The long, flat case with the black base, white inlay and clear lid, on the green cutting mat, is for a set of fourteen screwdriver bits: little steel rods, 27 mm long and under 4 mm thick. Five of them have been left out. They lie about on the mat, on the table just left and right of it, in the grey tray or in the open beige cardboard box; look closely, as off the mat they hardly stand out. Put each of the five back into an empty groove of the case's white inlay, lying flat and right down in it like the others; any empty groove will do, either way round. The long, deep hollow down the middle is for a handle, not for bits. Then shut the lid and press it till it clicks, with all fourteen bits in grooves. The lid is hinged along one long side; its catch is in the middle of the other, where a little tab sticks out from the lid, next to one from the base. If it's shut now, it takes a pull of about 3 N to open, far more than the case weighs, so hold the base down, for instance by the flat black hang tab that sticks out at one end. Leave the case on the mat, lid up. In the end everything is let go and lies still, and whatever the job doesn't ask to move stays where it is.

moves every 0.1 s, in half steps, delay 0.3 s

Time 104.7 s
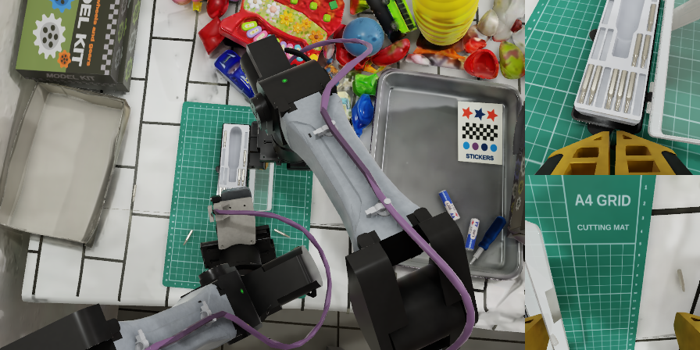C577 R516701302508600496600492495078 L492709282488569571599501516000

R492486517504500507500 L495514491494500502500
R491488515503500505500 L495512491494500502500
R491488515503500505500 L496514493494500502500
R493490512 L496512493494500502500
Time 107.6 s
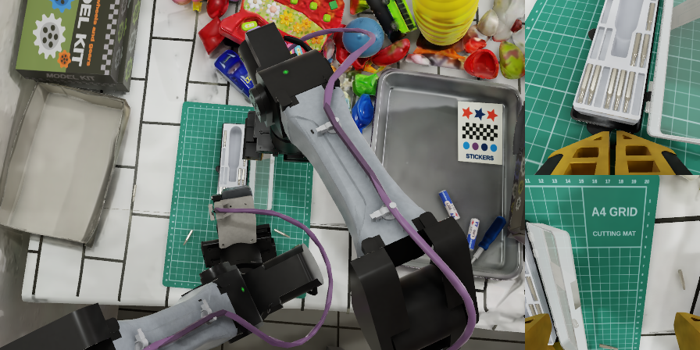C577 R516695303505600497599495489078 L493709281488571569599501516000

R544438472503540503500 L496458499495506497500
R556448462501542502500 L492450500487514499517
R564460452496546501500 L488446495480522501517
R554472455496538501500 L490448494482520501513
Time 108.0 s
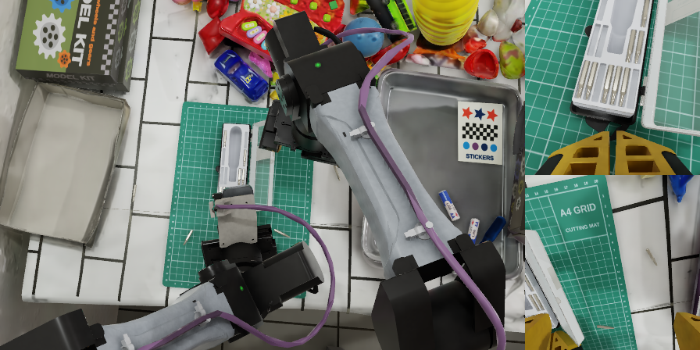C577 R523685302503600499595497470078 L493707281491574566599500514000

R559468455498542501500 L487450491478526502500
R562466454501546502500 L481456484474530503500
R553474457498538501500 L479462485478526504500
R560472455498542501500 L478460481476528504500
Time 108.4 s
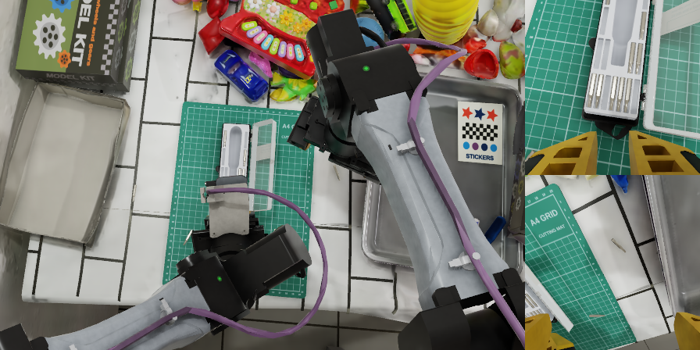C577 R530681299503600498589497455078 L492703281496580560600499508016

R562474453498544501500 L475464478472532505500
R552480455498538501500 L476468481476526504500
R560478453499542502500 L472470479476528504500
R564478452501544502500 L470474473472532505500
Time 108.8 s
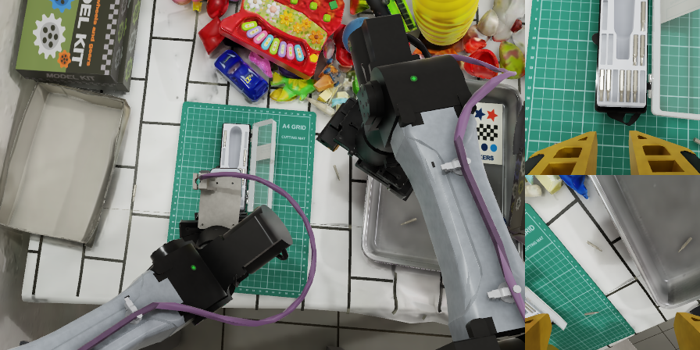C577 R540676294501600498578498437078 L488699280502588548600500496016

R552484455498538501500 L475476478478528504500
R558482454498540501500 L473480476476530504500
R554484455498538501500 L475484476476530504500
R548488454498536501500 L475484478478526504500
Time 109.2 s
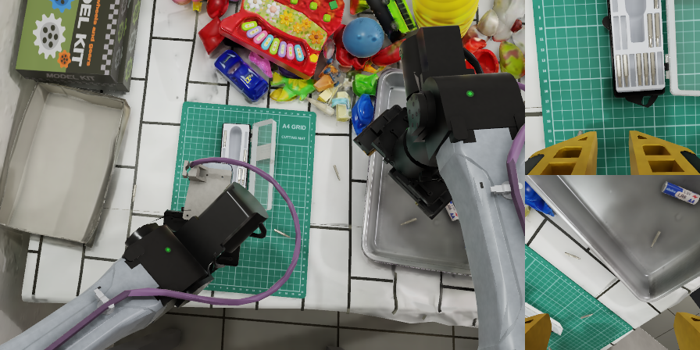C577 R551673289500600499563499422078 L483698278504594535599501486016

R546488457498540501500 L477492477476530504500
R537490461498542501500 L479500477475532507500
R528494466498536501500 L480502478477528506500
R515496471498526501500 L484510479477526508500
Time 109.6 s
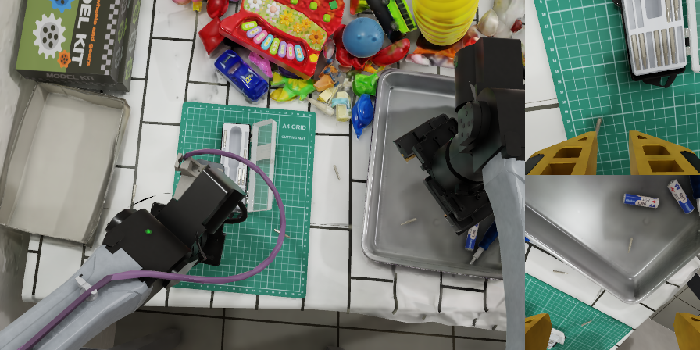C577 R560671286500600499549499413078 L479699276505597524597501475016

R504498476498516501500 L489510480479526508500
R499500480498510501500 L492508484479524508500
R499500480498508501500 L492506486481520507500
R499500480498506501500 L494500487487516506500
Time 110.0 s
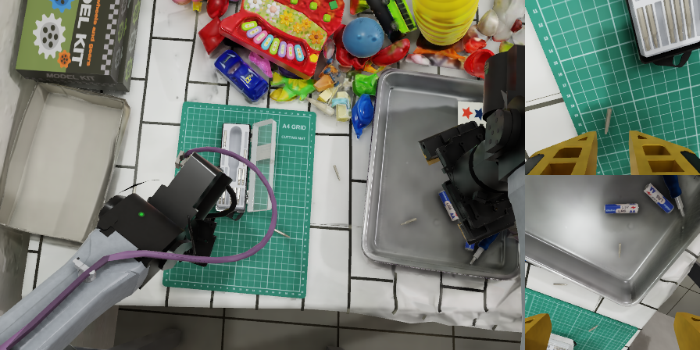C577 R563670284500600499538499407078 L476702275504599513593500465016

R499500480498506501500 L494500485487514506500
R498498486 L494500485485514506500
R500498492 L494502487485514506500
R501500496 L494498487489510505500
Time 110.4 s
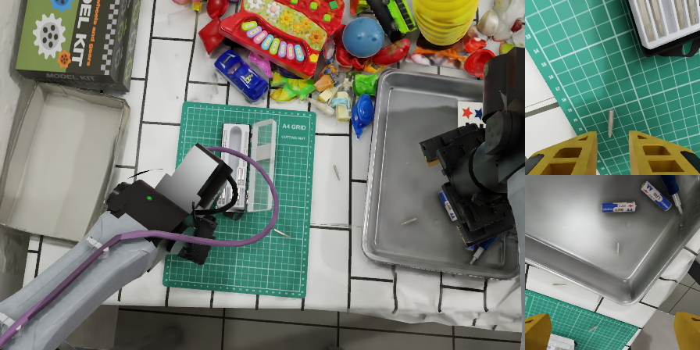C577 R563670282500600499536499407078 L476705274502600506591500457016

L494492487491508505500
L494488487495504503500
L495488489495504503500
L494490487495502503500
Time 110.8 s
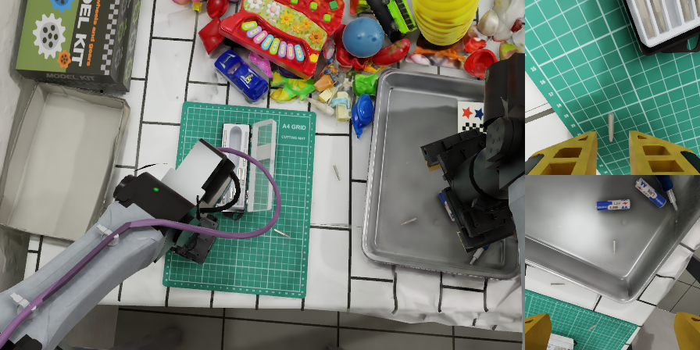C577 R563670281500600498534499406078 L476706274501600502589500454016

L494490487495502503500
L495490489
L498492492
L501494496
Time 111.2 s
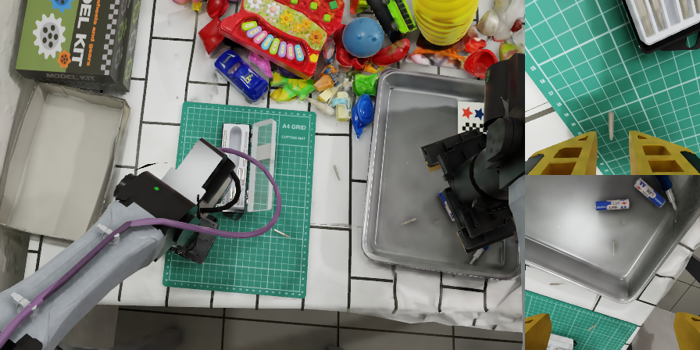C577 R563670281500600498534499406078 L475706274500600501588500453016

L501494498
L502496499
L502496501
L503496503
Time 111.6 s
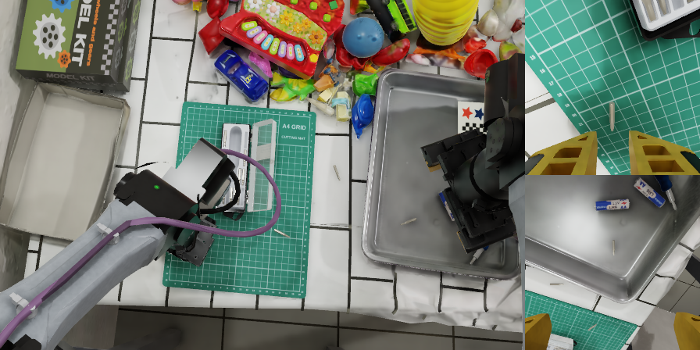C577 R563670281500600498534499406078 L474706273499600499588501453016

L503496503
L503496503
hold
hold
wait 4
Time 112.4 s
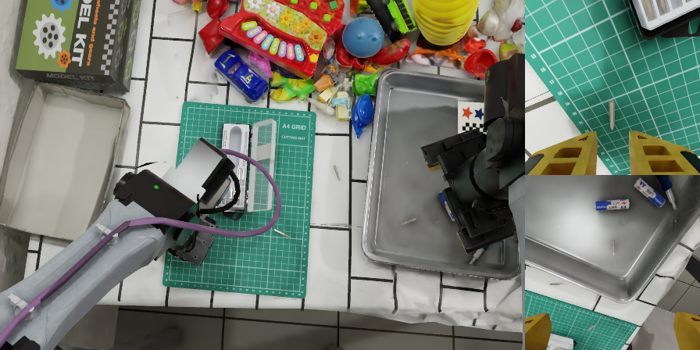C577 R563670281500600498534499406078 L475705273499600499588500453016

L503506505501498498500
L504512507503496497500
L507516511505494495500
L507518513507494494500
L507524511505494497500
L503530505503494497500
L500532500
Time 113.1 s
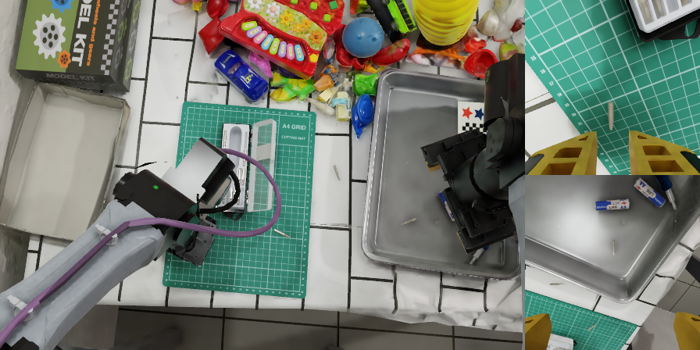C577 R563670281500600498534499406078 L475705273500600500588500453016

L497532497
L497528495
L495526495
L494526493
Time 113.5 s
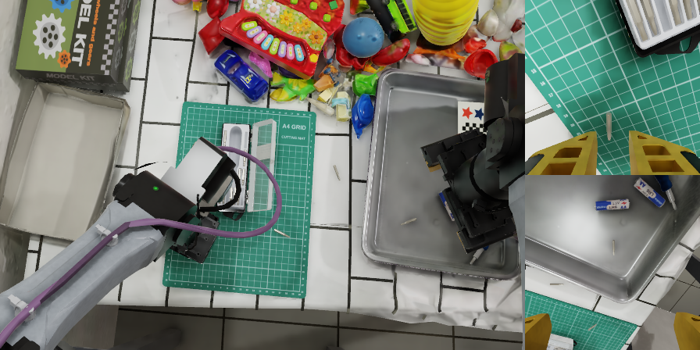C577 R563670281500600498534499406078 L476706275502600502588499453016

L494526493
L495522495
L498516499
L500508500
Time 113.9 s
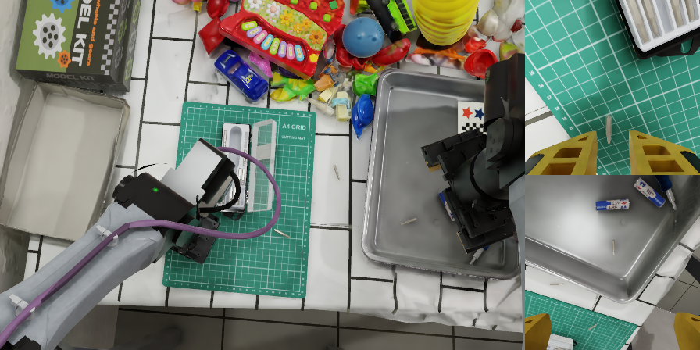C577 R563670281500600498534499406078 L476707274502600502589499454016

hold
hold
hold
hold
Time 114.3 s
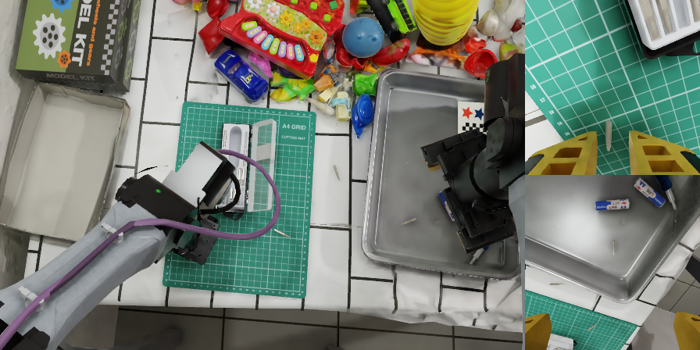C577 R563670281500600498534499406078 L476709274502600502589499455016

L497506497497502503500
L495510495495502503500
L494512493495502505500
L495512495495502503500
L495510495495502503500
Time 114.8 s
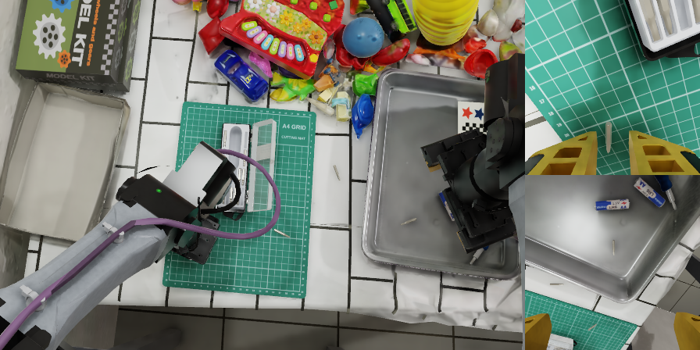C577 R563670281500600498534499406078 L476710274501600501589499455016

L495512495495502503500
L500500500500500500500
hold
hold
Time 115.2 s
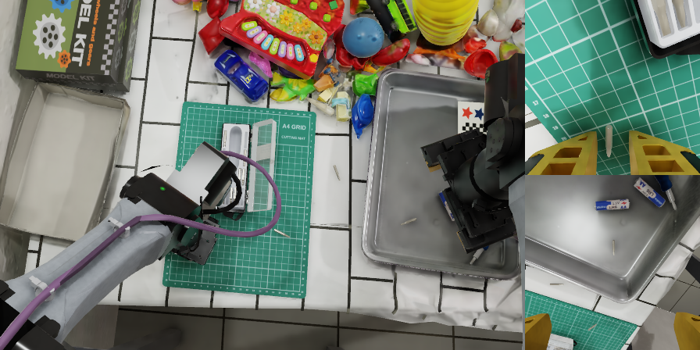C577 R563670281500600498534499406078 L475711273500600499589500455016

hold
L500500500500500500483
L499502498500500500483
L499502498498500501495
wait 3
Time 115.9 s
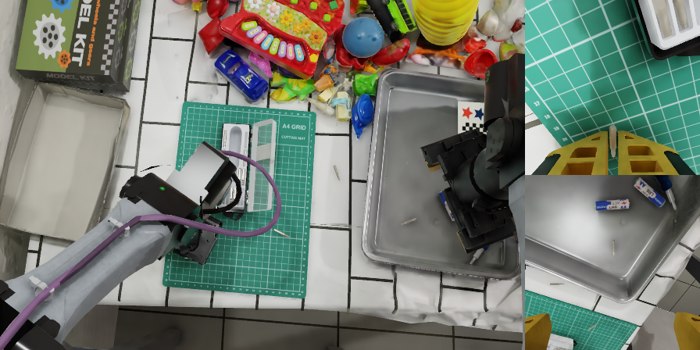C577 R563670281500600498534499406078 L475711274500600500590500455002

L502480501504496499498
L505458505507490496498
L520426528517480493498
L536394548525470491498
L550392570530468490498
L552406571529468492498
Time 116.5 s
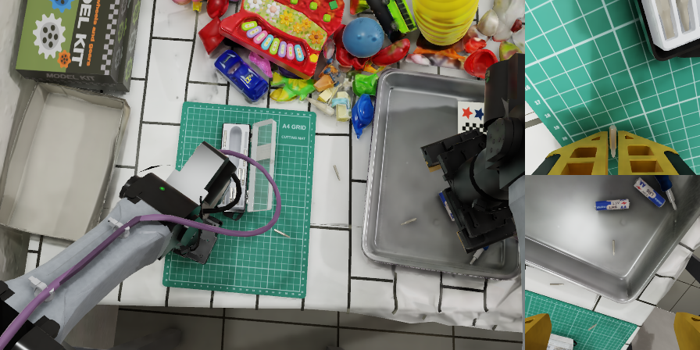C577 R563670281500600498534499406078 L476710274500600500591500459002

L539428562524472498498
L537448563523472502498
L541466570524470504498
L543474569524472506498
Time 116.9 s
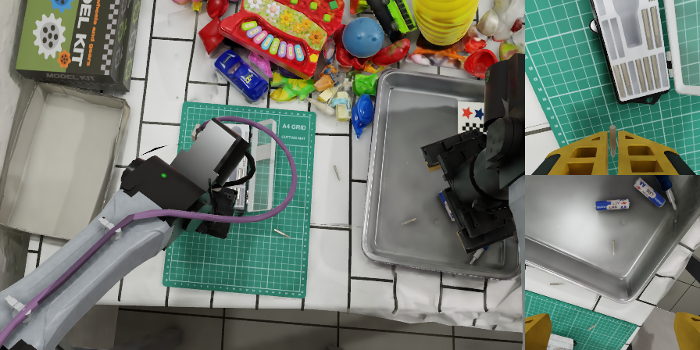C577 R563670281500600498534499406078 L485696285508599514596496473002

L544490563526474503498
L542500555526476503498
L535502547525480502498
L525498533523486500498
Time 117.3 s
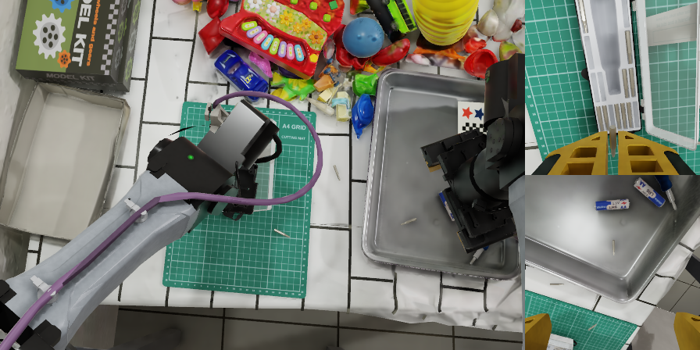C577 R563670281500600498534499406078 L491696291505598519599498484002

L518490522522492498498
L512490513520496499498
L505496505516496500498
L501494502515498500498
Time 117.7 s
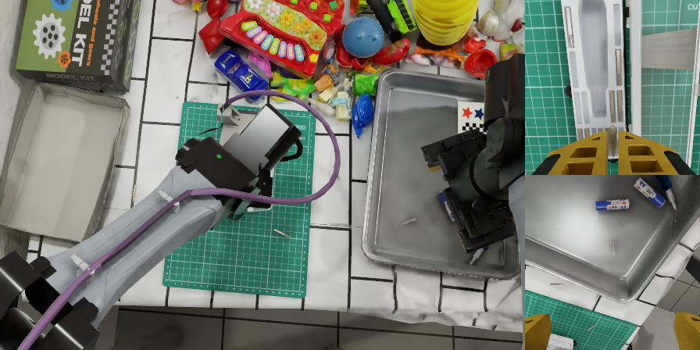C577 R563670281500600498534499406078 L495700294502597524600500492002

L503490505515498500498
L504486507516498500498
L505484505516498500498
L504482507516498500498
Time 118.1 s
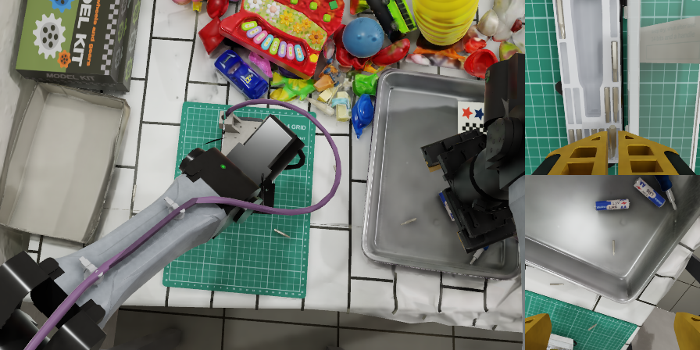C577 R563670281500600498534499406078 L495704292501597524600501493002

L503478512516500498498
L505472517516500498498
L505472517516500498498
L505472517516500498498
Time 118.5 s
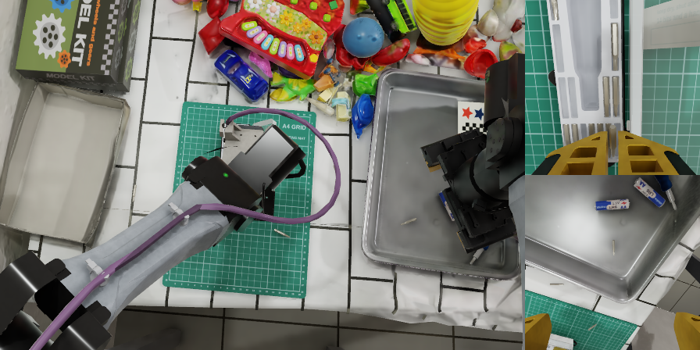C577 R563670281500600498534499406078 L495705290500597524600501493002

L505472517516500498498
L504472515514500498498
L503476512512500499498
L502486508506500500498
